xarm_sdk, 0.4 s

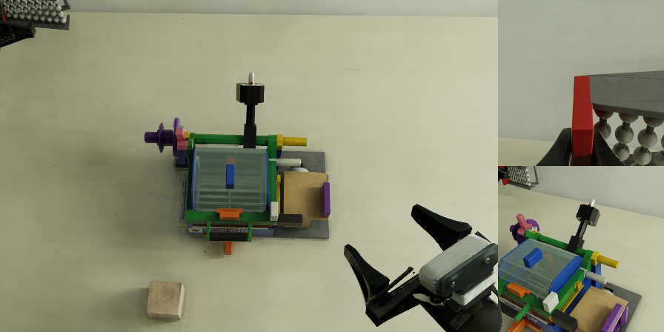R 182 -184 269, 79 51 -34, 52 -85 -5, 99. L 644 440 107, 95 10 -28, 10 -99 0, 9. Camera 3 2 849, 42 -3 -91, 0 -100 4
right.set_servo_cartesian([182.5, -183.6, 268.9, -171.1, -69.8, 23.2])
right.set_gripper_position(840)
left.set_servo_cartesian([644.2, 440.2, 107.1, 179.9, -73.5, 6.0])
left.set_gripper_position(77)

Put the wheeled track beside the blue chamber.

right.set_servo_cartesian([187.1, -170.2, 268.7, -151.8, -63.1, 2.9])
right.set_gripper_position(846)
left.set_servo_cartesian([631.8, 384.6, 139.3, 175.7, -68.9, 9.1])
left.set_gripper_position(0)
